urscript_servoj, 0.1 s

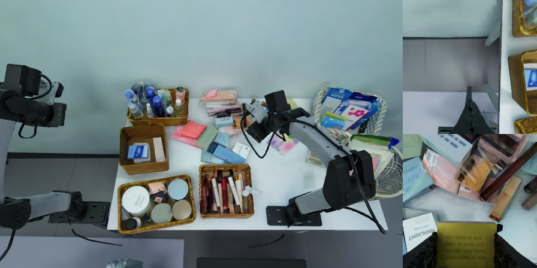R joints 19 86 59 -38 -12 -23, 318 -256 100, 33 32 -89, 70 -72 0, 50. L joints -4 71 94 -89 -2 -4, 235 391 287, 39 1 -92, 1 -100 0, 0. Camera -153 -43 950, 46 -1 -89, 2 -100 2
servoj([0.3253, 1.4980, 1.0233, -0.6585, -0.2031, -0.4099]) # right
rq_move(118) # right
servoj([-0.0717, 1.2420, 1.6369, -1.5565, -0.0272, -0.0744]) # left
rq_move(255) # left

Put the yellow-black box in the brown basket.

servoj([0.3279, 1.5025, 1.0113, -0.6591, -0.2027, -0.4171]) # right
rq_move(134) # right
